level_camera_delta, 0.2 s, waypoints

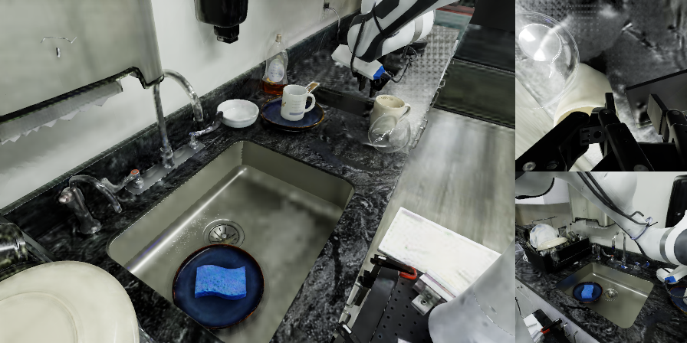R 357 398 869, 23 92 30, -61 -10 78, 37. Camera 693, 3 65 76, 100 -5 0

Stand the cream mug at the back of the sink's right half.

R544496501489514513501
